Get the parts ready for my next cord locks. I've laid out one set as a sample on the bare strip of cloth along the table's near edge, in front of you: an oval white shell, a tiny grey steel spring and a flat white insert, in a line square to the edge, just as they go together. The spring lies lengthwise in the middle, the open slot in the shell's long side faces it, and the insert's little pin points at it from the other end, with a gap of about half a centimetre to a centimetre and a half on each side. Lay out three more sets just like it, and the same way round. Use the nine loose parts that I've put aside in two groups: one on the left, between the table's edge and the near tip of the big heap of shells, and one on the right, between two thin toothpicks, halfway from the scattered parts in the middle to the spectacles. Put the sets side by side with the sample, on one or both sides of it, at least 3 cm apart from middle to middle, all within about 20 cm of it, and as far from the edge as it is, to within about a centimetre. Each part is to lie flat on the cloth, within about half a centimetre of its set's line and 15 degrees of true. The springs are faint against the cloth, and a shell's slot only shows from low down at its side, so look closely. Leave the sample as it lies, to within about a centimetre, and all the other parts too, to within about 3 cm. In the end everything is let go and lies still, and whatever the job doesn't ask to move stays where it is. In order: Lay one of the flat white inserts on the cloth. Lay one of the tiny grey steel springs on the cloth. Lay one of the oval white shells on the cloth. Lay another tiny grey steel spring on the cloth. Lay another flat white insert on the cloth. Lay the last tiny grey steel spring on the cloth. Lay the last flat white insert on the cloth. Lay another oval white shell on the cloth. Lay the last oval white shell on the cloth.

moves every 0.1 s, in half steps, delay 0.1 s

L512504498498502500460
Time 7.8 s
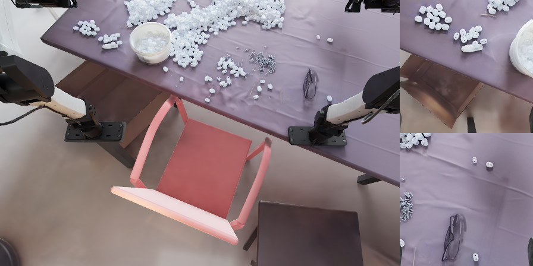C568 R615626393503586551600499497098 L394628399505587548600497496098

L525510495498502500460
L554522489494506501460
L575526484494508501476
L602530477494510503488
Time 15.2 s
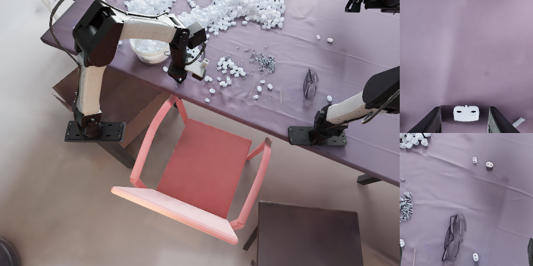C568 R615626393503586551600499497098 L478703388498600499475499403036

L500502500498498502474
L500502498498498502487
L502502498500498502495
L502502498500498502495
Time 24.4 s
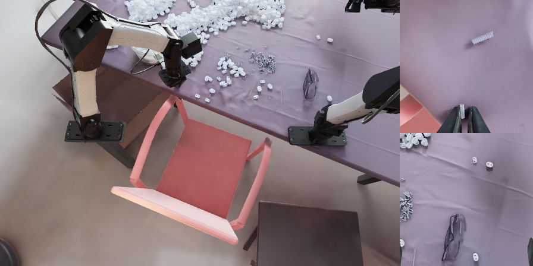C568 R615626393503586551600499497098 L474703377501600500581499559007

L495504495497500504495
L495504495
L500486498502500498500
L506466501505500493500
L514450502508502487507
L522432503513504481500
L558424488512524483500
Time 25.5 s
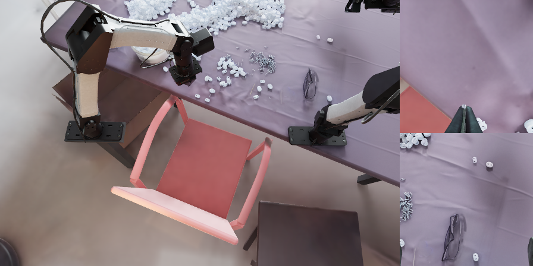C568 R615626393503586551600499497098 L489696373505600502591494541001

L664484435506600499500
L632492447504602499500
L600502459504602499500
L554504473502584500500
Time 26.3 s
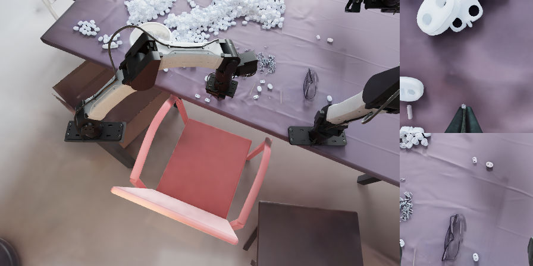C568 R615626393503586551600499497098 L515703364499600499594501465001

L508496485500512500500
L508496485500508500500
L508496485500508500500
L508496485500508500500
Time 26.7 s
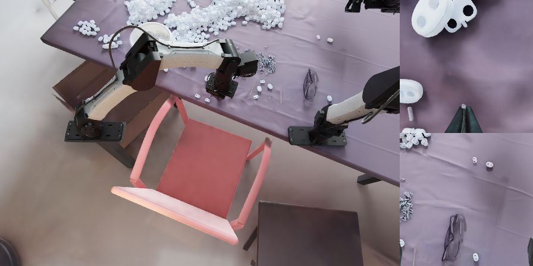C568 R615626393503586551600499497098 L515703364498600499593501462001

L508496485500508500500
L508496485500506498500
L508496487
L506496489
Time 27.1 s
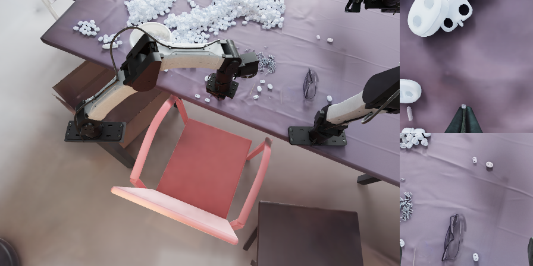C568 R615626393503586551600499497098 L515703363498600500592502460001

L505496493
L503496494
L503496496
L503496496
L503496496
L503496496
L503496496
L503496496
L501496496
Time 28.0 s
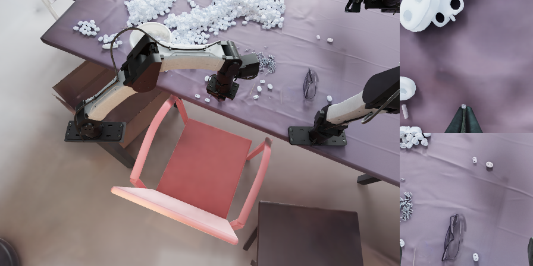C568 R615626393503586551600499497098 L515703363498600500591502459001

hold
L495496507
L492496513
L492496513
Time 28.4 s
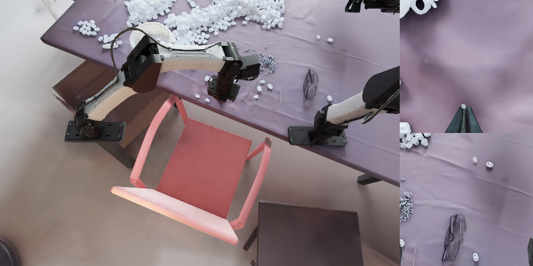C568 R615626393503586551600499497098 L516703360499600497591500458001

L492496515
L492496517
L492496515
L492496515
L492496515
L492496515
L492496515
L492496515
L492496513
L492496513
L494496513
L497496510
L499496506
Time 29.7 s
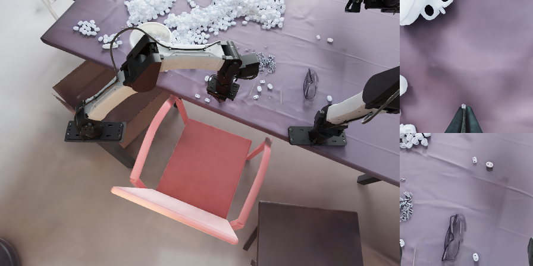C568 R615626393503586551600499497098 L516703362499600498591500459001

L502496500
L502496498
L502496498
L502496498
L502496498
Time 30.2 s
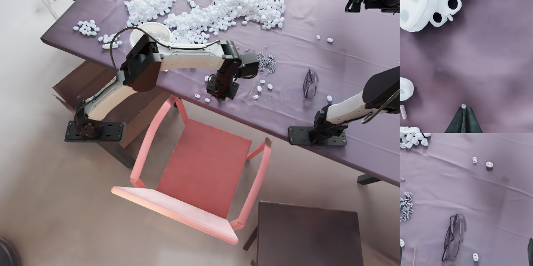C568 R615626393503586551600499497098 L515703363499600499591501459001

L503496496
L503496496
L503496496
L503496496
L503496496498500498522
L503496496498500500522
L503496494498500500512
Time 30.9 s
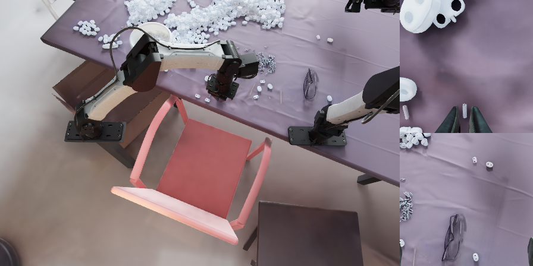C568 R615626393503586550600499497098 L515703363498600500591502459016

L504496497
L510478497499500494500
L514458498502500488500
L514442502502502484500
L514428504502504482500
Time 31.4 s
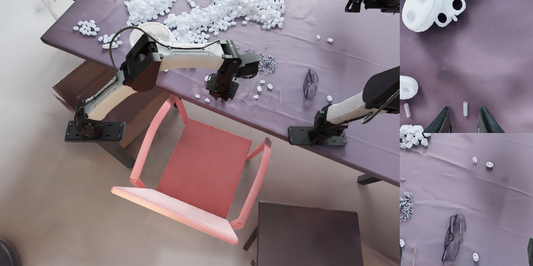C568 R615626393503586550600499497098 L515702363499600500591501459022

L483446518502526488511
L455474532500546498511
L415494559499582508505
L393500576500610514500
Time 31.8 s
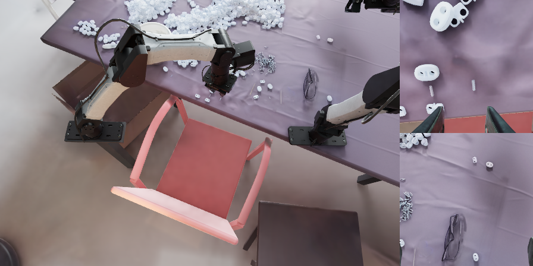C568 R615626393503586550600499497098 L511694366504600501585497447032

L375498590502632516500
L368492595504648517500
L364492599508656519500
L361494603511660522500
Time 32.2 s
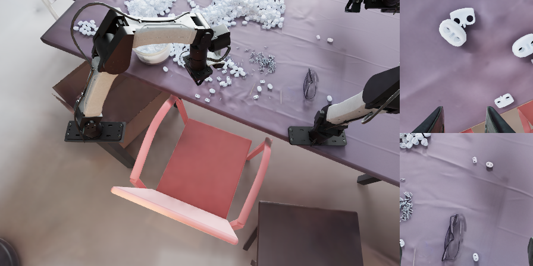C568 R615626393503586550600499497098 L490694381494600499542502409032

L370496596515662524500
L379496587516662528500
L405508564514656530500
L428520543512646532500
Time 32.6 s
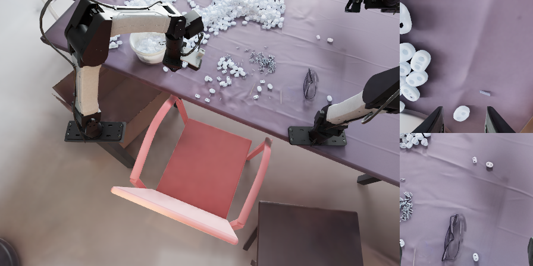C568 R615626393503586550600499497098 L471693397491599513470509405032

L453532518504616529500
L469536504498586528500
L484524502498552518500
L492512503499530510500
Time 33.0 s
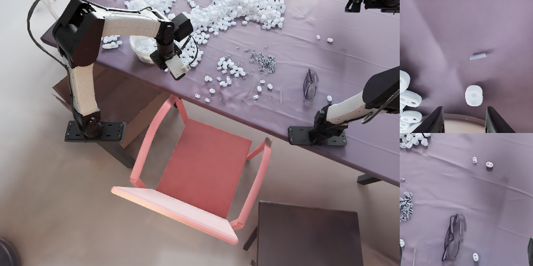C568 R615626393503586550600499497098 L465697400489597521424505436032

L494510501499514506500
L496508501499506504500
L496508501
L496508501
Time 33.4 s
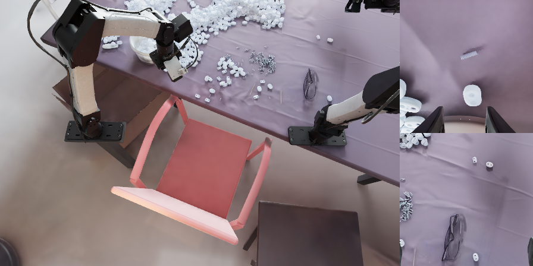C568 R615626393503586550600499497098 L464698400488597522418503443032

L496508501
L496506501
L498506502
L498506500
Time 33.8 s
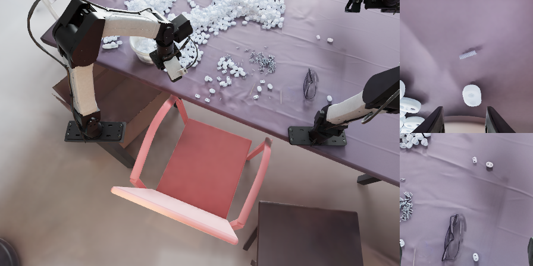C568 R615626393503586550600499497098 L464698400488597522418503443032

L498506500
L498506500
L498506500
L500506500
L500504498
L500504498
L500504498
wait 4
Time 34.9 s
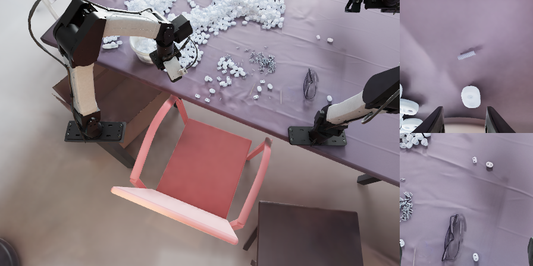C568 R615626393503586550600499497098 L464699400487597522418502443032

hold
L498506500498500502500
L498514500496498503500
L496520499493498505500
L496518501495498505500
L497508506
L499500506
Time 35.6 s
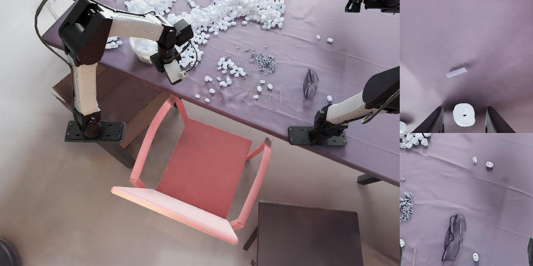C568 R615626393503586550600499497098 L463703399484597519418497443032

L501498506
L499498506
L499498506
L499498506
L499498506
L499498506
L499498506
L499498506
L499498506
L499498506
L501498504
L504498503
L504498503
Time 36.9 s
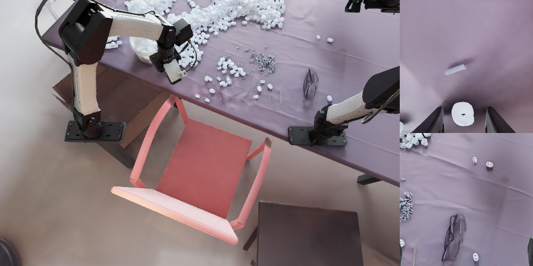C568 R615626393503586550600499497098 L462703400484597518418497442032

L504498503
L504498501
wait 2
L502498500498500500476
L502498500498502500476
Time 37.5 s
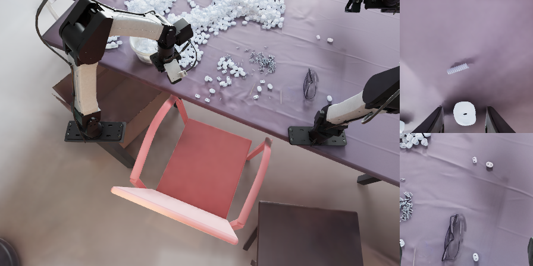C568 R615626393503586550600499497098 L463703400484597519418498442026

L500500498498502500489
hold
hold
hold
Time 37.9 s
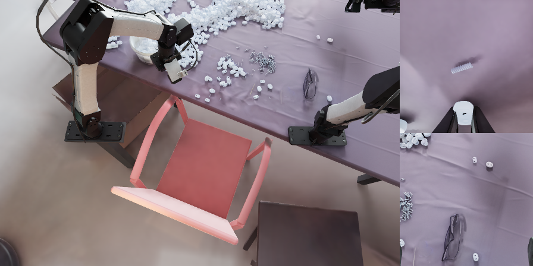C568 R615626393503586550600499497098 L463703400484597519418498442013

L504480503505500495504
L507462507509500491500
L516444504512500485500
L526426499517498482500
L555430479512488483500
L580446462506478487500
L623464440504466486500
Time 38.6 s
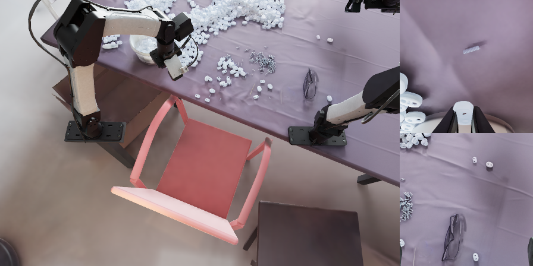C568 R615626393503586550600499497098 L466695399487597522420503440013

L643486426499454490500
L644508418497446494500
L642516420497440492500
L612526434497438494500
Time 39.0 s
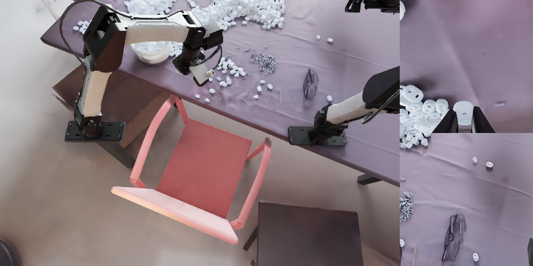C568 R615626393503586550600499497098 L487693388484597519430502428011

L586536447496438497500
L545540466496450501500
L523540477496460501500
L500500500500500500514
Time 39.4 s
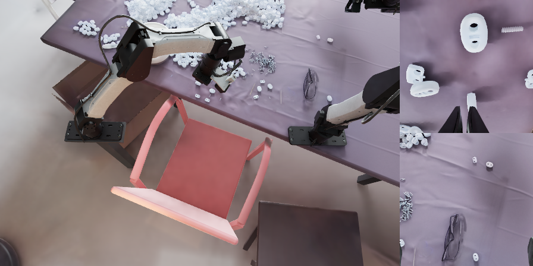C568 R615626393503586550600499497098 L498699382477597512451499413007

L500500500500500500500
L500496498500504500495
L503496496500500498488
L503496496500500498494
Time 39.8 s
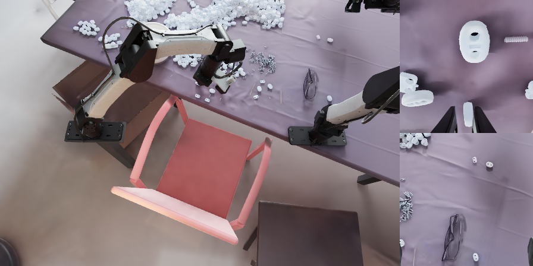C568 R615626393503586550600499497098 L498700382476596511453498412011

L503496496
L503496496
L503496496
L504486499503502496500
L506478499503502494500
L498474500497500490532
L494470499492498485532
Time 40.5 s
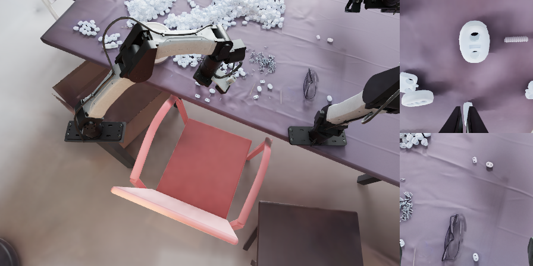C568 R615626393503586550600499497098 L498700381476596511453498412015

L486468502486496472516
L483468506481496461500
L482470502482498465500
L485474494483500474500
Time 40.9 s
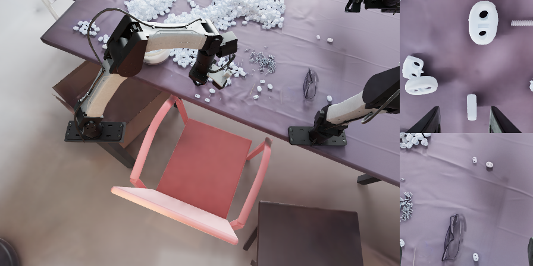C568 R615626393503586550600499497098 L496699384488599505457500410038

L496482485488504484500
L500486486491504491500
L501484490495504491500
L501484494497504494500
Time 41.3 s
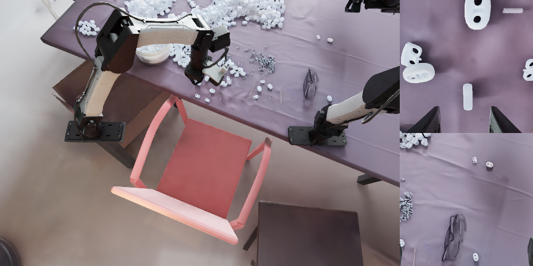C568 R615626393503586550600499497098 L495698383495600500458498409038

L501484494499504494500
L501482496499502494500
L500484498
L500488500
